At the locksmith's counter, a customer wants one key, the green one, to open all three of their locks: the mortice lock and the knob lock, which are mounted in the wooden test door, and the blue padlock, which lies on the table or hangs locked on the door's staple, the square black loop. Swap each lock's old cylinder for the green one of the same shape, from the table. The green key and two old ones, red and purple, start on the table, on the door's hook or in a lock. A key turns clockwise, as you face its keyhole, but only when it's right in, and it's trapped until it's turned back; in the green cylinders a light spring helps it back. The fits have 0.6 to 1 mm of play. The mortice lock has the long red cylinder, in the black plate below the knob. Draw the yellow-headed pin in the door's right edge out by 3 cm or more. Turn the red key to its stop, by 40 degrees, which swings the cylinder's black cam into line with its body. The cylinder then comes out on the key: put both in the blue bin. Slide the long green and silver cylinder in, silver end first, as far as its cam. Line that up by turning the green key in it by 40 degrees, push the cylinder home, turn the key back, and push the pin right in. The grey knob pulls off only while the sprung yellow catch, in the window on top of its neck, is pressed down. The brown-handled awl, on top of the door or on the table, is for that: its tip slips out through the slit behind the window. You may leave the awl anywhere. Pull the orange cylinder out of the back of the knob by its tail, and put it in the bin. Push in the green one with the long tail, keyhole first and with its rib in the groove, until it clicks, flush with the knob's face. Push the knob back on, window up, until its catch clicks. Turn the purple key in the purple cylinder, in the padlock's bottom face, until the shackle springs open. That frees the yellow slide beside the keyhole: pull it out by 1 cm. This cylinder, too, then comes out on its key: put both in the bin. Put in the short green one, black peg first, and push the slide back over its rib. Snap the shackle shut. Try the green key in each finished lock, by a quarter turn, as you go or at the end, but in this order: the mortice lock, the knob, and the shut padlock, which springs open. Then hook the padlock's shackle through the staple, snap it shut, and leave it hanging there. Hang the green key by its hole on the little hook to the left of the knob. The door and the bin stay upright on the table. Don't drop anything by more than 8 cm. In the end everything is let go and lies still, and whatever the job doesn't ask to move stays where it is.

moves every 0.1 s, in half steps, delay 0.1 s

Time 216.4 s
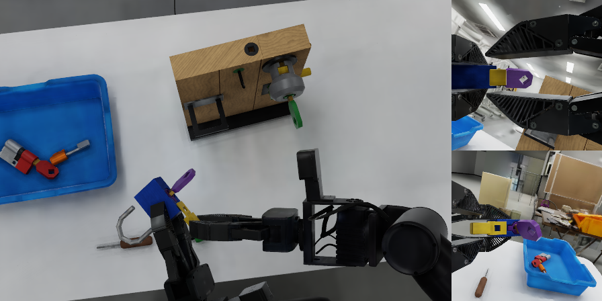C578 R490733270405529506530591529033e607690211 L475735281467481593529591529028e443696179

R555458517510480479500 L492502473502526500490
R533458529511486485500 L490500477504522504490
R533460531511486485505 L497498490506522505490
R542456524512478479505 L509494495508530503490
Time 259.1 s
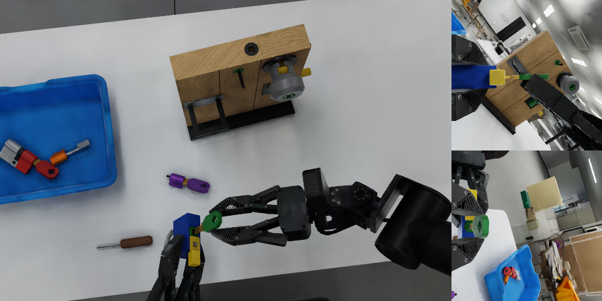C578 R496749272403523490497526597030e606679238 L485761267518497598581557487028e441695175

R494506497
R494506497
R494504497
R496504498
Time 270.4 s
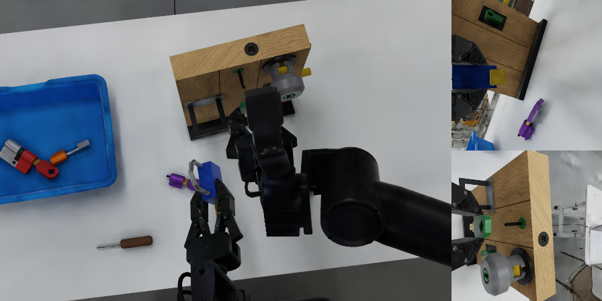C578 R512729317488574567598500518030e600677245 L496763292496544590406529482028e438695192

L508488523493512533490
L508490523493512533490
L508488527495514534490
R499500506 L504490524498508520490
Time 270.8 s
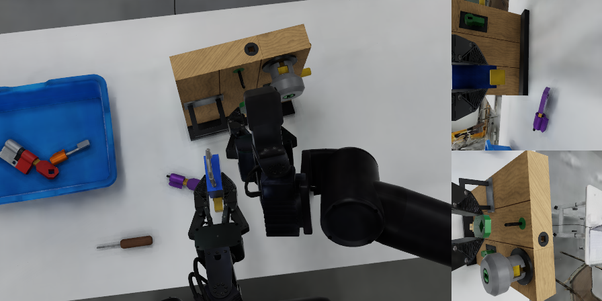C578 R512729317488574567598500518030e600677245 L497763296492549587401503489028e436693199

R499502512 L502488524e507502509
R497502514 L500498518
R497502514 L497502514
R495502514 L497504512
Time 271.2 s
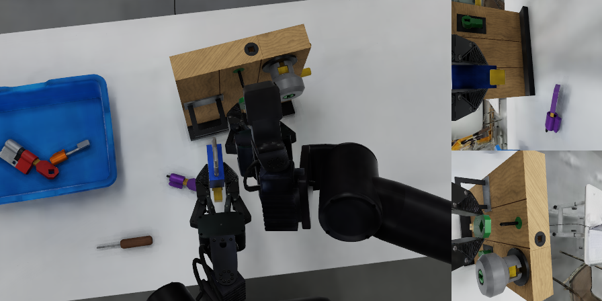C578 R512729320489574567598500517030e599677246 L498761300492549587400498492028e437693202

R497502510e492506497 L497500512
L499498508
R500504496
R500504496
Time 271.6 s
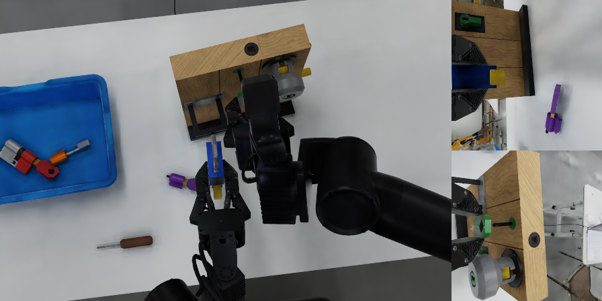C578 R511729322489573567598500517030e598677246 L498762301492549587400498492028e437693203

R500504496
hold
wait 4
R499500506 L497498514502498500490
R499500510498500502490 L496498526504498500490
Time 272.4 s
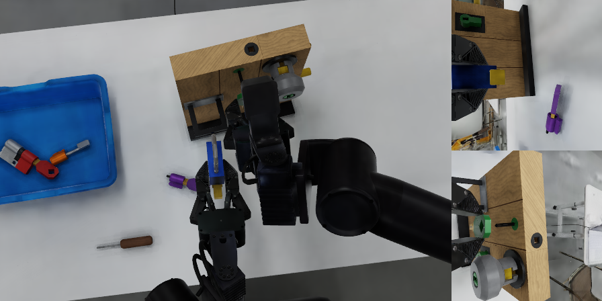C578 R511729321488574567598500518030e598677246 L497762302491549587400498491028e438693203

R499498510 L497500538
R499496506 L496502544
R495498510 L496502540
R495498516 L497502534
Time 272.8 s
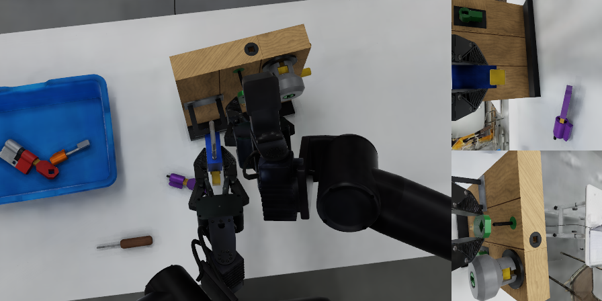C578 R511730322488574566598500518030e598677247 L496762309491547588400498491028e440693206

R494498522 L498512522
R494498522 L499518514
R499498514 L500512504
R499498512 L500510500
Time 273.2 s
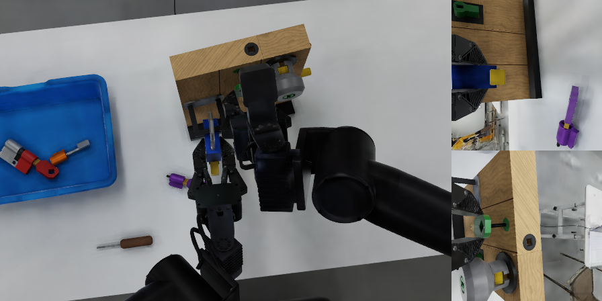C578 R510730325488574566598501518030e596676248 L496764313491547588400498491028e443693209

R497500512 L500512500
R497500514 L500518498
R497500514 L502518496
R497498510 L503514494
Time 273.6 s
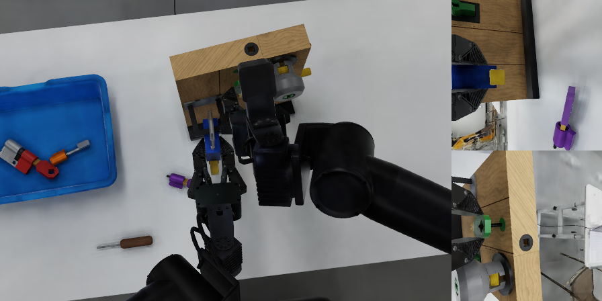C578 R510730327488574566598501518030e595676249 L496766314491547588400498491028e444694209

R499502508 L503508494
R497506508 L502504496
R499504506 L502502496
L502502496
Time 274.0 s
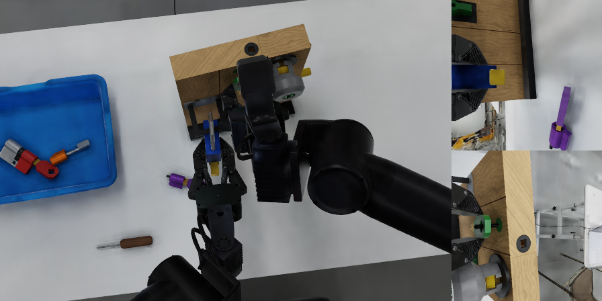C578 R510731328488574566598501518030e594676249 L496767314491547588400498490028e445694209

L500502496
hold
hold
hold
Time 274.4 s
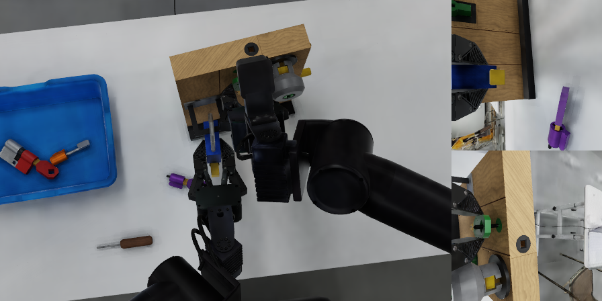C578 R509731329488574566598501518030e594676249 L496768313491547588400498491028e445694209

hold
R500500502500500498514
R500500502500500498509
R500500500500500500507
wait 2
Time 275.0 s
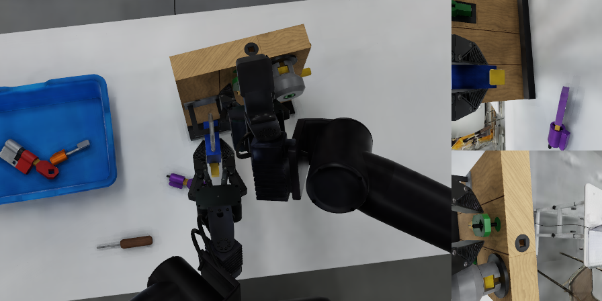C578 R510731329488574566598500517037e594676250 L496768313491547588400498491028e445694209

hold
hold
R504490480
R510480461
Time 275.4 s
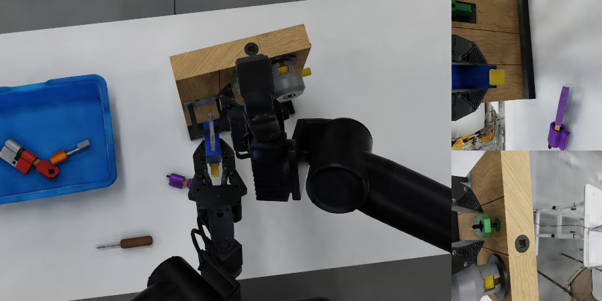C578 R510731328488574566598500518037e595676249 L496768313491547588400498491028e445694209

R513474449
R513470447
R491486461500488504491
R472504475499476506491
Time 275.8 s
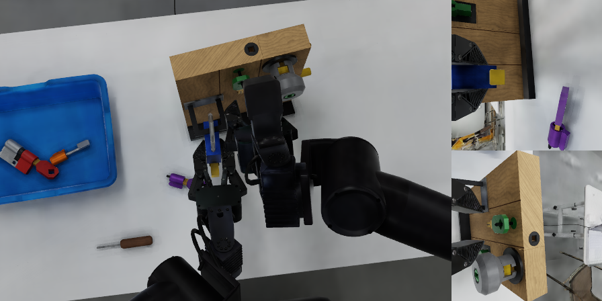C578 R511726319486574566598501519036e599676246 L496768313491547588400498491028e445694209

R469520489500468504482
R464524497502466504486
R465528505502468504481
R462530503500468504487
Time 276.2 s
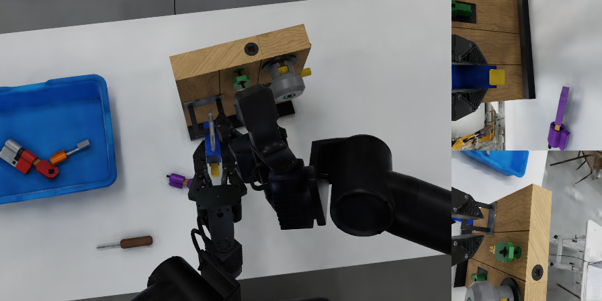C578 R503729316468573560591506542019e602674247 L496768313491547588400498491028e445694209

R471532507500474502485
R475534508502480502491
R483538507500490500500e482512498
R489540507
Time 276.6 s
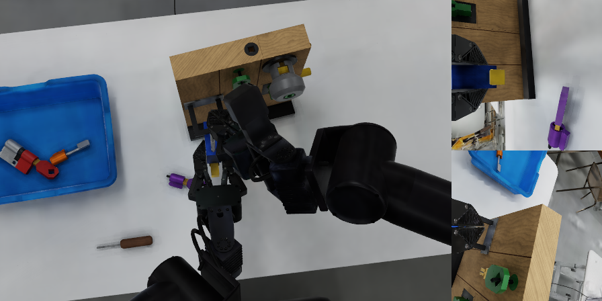C578 R497736317456572554582507557000e601673249 L496768313491547588400498491028e445694209

R494538501
R498532496
R499532492
R501534492
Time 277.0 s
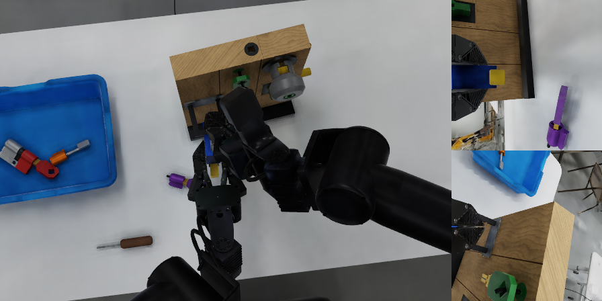C578 R496742318456572554582507557000e599675248 L496768313491547588400498491028e445694208

R501536492
R501536492
R501524494
R503514494 L504496502
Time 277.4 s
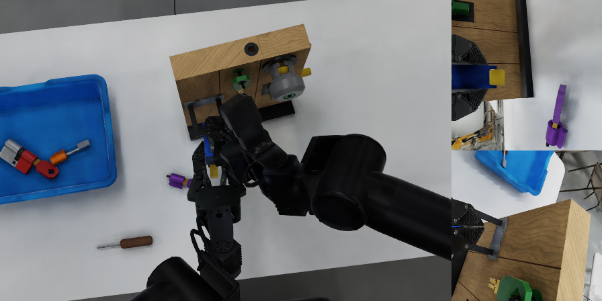C578 R495747317455571554582508557000e598677247 L495768313491548587400498490028e445694208

R502498496 L506494503
R502486498 L504496502
R500474500 L502496502
R500468504
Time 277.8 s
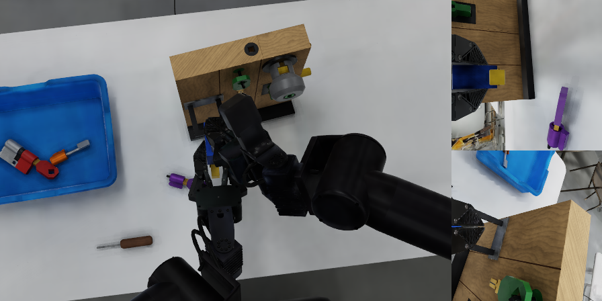C578 R496746317456572553582507557000e598677247 L496768313491547588400498491028e445694208

R501478506 L496504500
R501490506 L496506500
L496504500
hold
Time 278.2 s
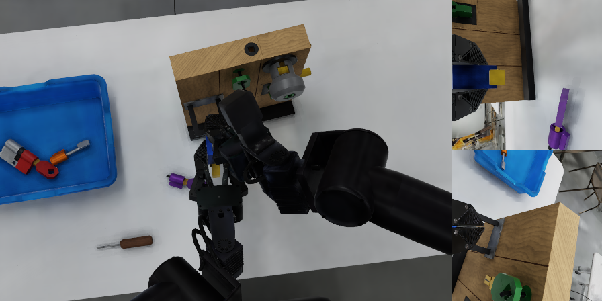C578 R496743317456572553582507557000e599676248 L496768313491547588400498491028e446694209

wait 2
R507492493 L498502504506494501490
R513486485 L497504506512490501490
R511490487 L502510498508494501490
R509494487 L504512496504496502490
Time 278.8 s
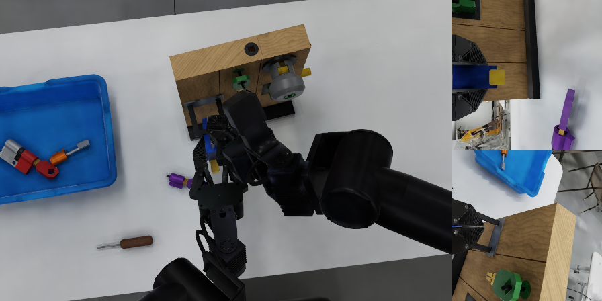C578 R497741316456572554582507557000e601675247 L496767315487542590401498487028e449695209

R509494487 L502508500506494503490
R509494487 L502506500506494501490
R509494489 L502508498506494501490
R505498492 L500508500508492501490
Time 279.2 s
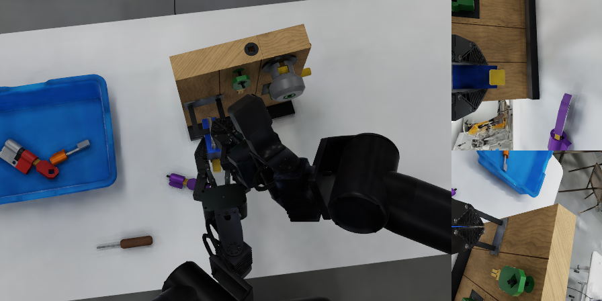C578 R499739314456572554582507557000e603675246 L496768315484538591401498483028e456695209

R502500496 L502510502512490501490
R500502496 L504512502514488501490
R500502496 L504512498508490503490
R500504498 L506506499e530486529
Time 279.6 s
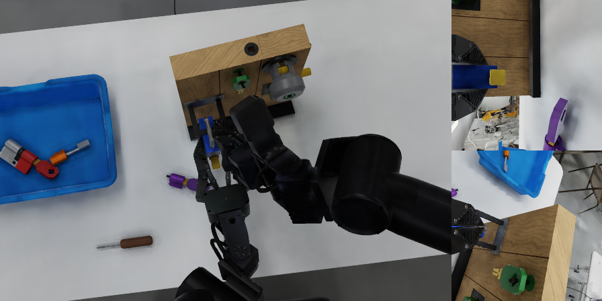C578 R499739313456572554582507557000e604674246 L495769316476529593403499475028e467695210

L504498504e506492523
L504496504502504504490
hold
hold
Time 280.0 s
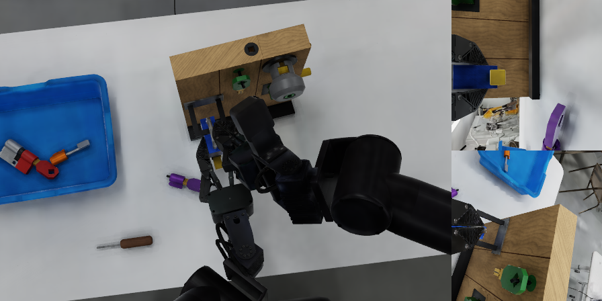C578 R499739313456572554582507557000e604675246 L495769316475529593403499475028e470694214

L500504496
hold
hold
hold
